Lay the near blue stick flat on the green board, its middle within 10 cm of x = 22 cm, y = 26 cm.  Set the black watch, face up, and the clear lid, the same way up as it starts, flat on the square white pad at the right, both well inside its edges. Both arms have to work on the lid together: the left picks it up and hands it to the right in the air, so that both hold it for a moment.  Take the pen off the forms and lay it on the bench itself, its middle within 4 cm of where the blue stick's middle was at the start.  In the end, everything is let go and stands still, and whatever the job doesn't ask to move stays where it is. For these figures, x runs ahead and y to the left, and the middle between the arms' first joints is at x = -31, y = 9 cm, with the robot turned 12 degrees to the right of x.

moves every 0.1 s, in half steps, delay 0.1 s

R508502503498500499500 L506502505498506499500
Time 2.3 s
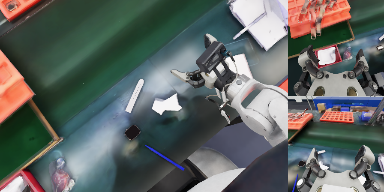C580 R526677313430524567569499573121e623657212 L414678223471560574593499537121e492663131

R514506508497500498500 L516502509498510499500
R530512517493500492492 L531504519496522499495
R543518523491500488492 L544508525491532498495
R549520527492502487488 L548510529491536498492
R551522529490504487492 L551510529491538498495
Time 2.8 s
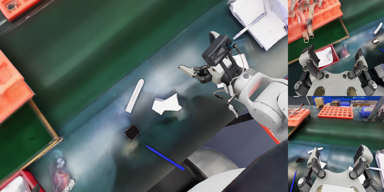C580 R535681317432535565569500572109e625656214 L424680228490565576599499514113e484661129

R551526529490506487488 L554510525490538500493
R551528529491506488492 L555510524492540501495
R549530527488508489489 L556512522492540501492e428468476
R549532527490512487492 L556514519489538502494e421462475
R547532528490518487488 L558516516489538502492
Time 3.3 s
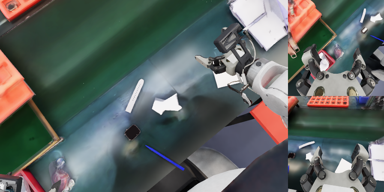C580 R547689324442548566575499566092e626657216 L438683233515571569598499480102e469656126

R547534528488522489492 L558514516490540503495
R544532525489524492489 L556514515492540504493e428468503
R542532524488528493492 L556514515492538504495e424462505
R537530521489530494490 L558516509491540506492
R530528517489530494493 L557514511491540506495
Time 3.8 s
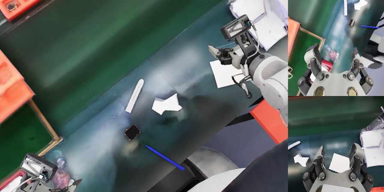C580 R559697330464559572589498546076e622661217 L453687237535577554585499447092e453649128

R524528515490532497492 L557514511492538507493
R519524514491532498494 L557514511494538505495e441476535
R517522510490532500493 L558516509494540505492e440472540
R516520512492532501495 L554518505493540510494
R514520511493532500494 L557516508494538508492
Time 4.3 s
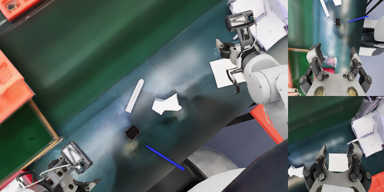C580 R565702333485565574598499520066e613666218 L466691238545582537564499423082e442646137

R513520510493532500500 L558516509495538506495e467496557
R510518510492530501495 L558516509497540508493e465492559
R510516510493532502500 L554518505497540510495
R510514510493532502495 L555518507497538510492
R508516509493532502500 L558518506497538508495e455464573
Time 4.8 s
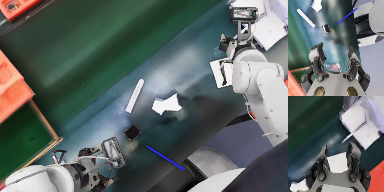C580 R570707335508570571600499491059e602671222 L481696240548586517535500406071e435645153

R510514510495532504495 L555520504498540509492e448450581
R507516508495532504500 L546524502498540513495
R507514508495532504500e414512510 L550524503499540512492
R504514508495532504500e401508508 L553522503500540510495
R506516505494536505495 L550526500502540511492
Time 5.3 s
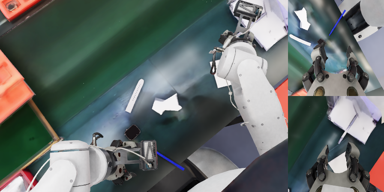C580 R574710337527573563592498462055e587674226 L495701240545590500500500400060e428636174

R505516506494534505495 L550526500502540511495
R507512508496532505495 L548528499502540511492e509454604
R508512509496534505500e424494525 L547530501502540511495e518456606
R507512508495532504500e424492528 L542532501502540511493
R501512506496530505500 L539530502503534510495
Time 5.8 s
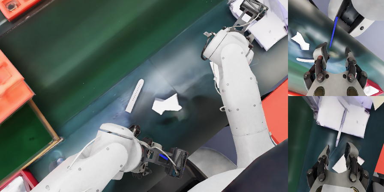C580 R577713339542576549577499436049e571674232 L509708240535593487466500406050e430627197

R499508504498520503500 L526522499502524507500
R502506504498514503500 L520520500502518504494e521478546
R505506504498514503500e454486511 L516520502502514504495e521478541
R506506505499512502500e450484507 L514518501501512506500
R499508502498510503500 L510514500500510503500
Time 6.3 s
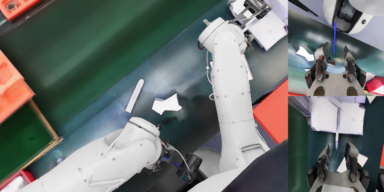C580 R578714340548577542566499425049e562672237 L515714241529594484451500413043e436623209

R500506500499508502500 L510512500502508501500
R502504501 L508510499e514468531
R502506501499504502493e479492502 L510508497e517456538
R504506501499504502493e475490504 L496508502501504506500
R502506501499504502495 L502510501
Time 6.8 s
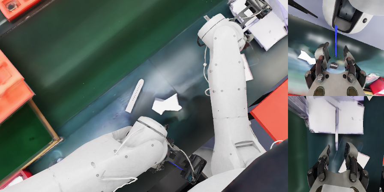C580 R579715341549578539563500422043e557671238 L517716241527595484448500415043e440619215

R503506502 L507510500500504500500
R503504502 L504508498e513478520
L502504497e511474518
L494500501
hold
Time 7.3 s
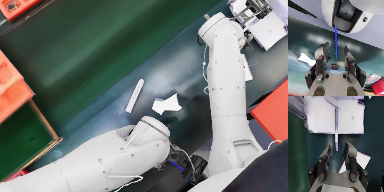C580 R579716341549578538562499422042e556670239 L517717241527595483446500416043e442617218

hold
hold
R505502504 L500506500
R508504509 L500512500
R518508516500500500490 L500524503500498500487e518488519
R521510518500500500490e495498516 L503530500500498500487e524484525
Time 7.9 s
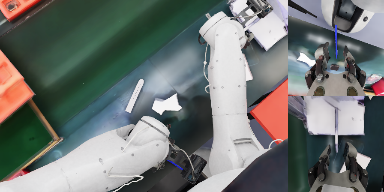C580 R582717343549578538562499422036e556671240 L518720241528595484447501415035e443616219

R522510517501500498494e492496514 L493526500499502504492
R508508509 L494516501
R505508504 L499514502
R508506506 L501514498e515488514
R510508507 L501514496e517484518
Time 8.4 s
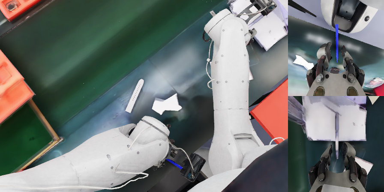C580 R585719346549578539562500422033e555670243 L518724241527595483447500415030e447615222

R508508509e488494509 L494512501
R508506509e484494508 L496512502
R502506501 L499510502
R502506501 L501508498e508492509
R502508501 L501508498e512488511
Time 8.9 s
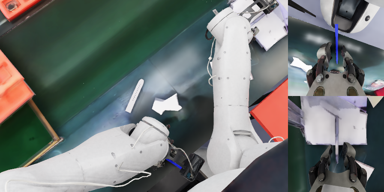C580 R586720347549578539562500422033e555670244 L518727241527595483447500415030e449614224

R502504501500498500467 L497504500502500501469
R500500500500498500467 L497502500502498501469
R501500498500500500480 L495502496499500502482
R500500500500500500493 L497502500500500500494
R500500500500500500493 L497502500500500500494
